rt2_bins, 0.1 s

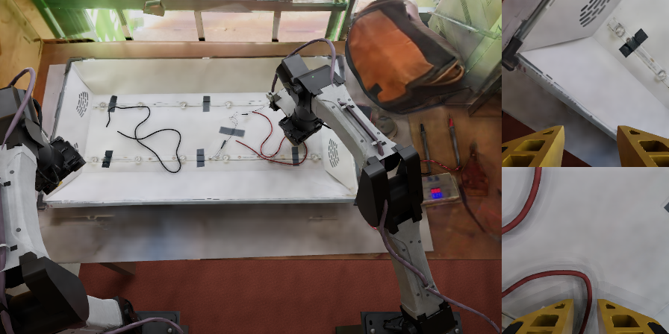R 448 -75 38, 5 3 -100, 64 -77 1, 15. L 295 413 179, 15 6 -99, 69 -72 6, 34. Camera -3 42 966, 37 0 -93, 0 -100 0

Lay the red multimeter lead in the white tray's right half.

0 128 128 128 128 127 128 159 128 128 128 128 128 128 160
